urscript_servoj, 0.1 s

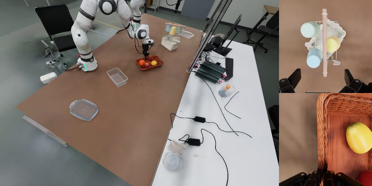R joints 53 36 -6 -108 -28 141 18, 466 -107 39, 27 -20 -94, 75 -57 34, 6. L joints -17 6 -1 -90 1 97 -24, 572 373 417, 0 0 -100, 12 -99 0, 88. Camera 852 -1168 868, -22 55 -81, 89 45 7
servoj([0.9198, 0.6227, -0.0978, -1.8810, -0.4876, 2.4683, 0.3147]) # right
rq_move(238) # right
servoj([-0.3050, 0.1037, -0.0117, -1.5690, 0.0164, 1.6941, -0.4171]) # left
rq_move(2) # left

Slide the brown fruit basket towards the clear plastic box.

servoj([0.9199, 0.6084, -0.0966, -1.8972, -0.4896, 2.4661, 0.3247]) # right
rq_move(152) # right
rq_move(0) # left
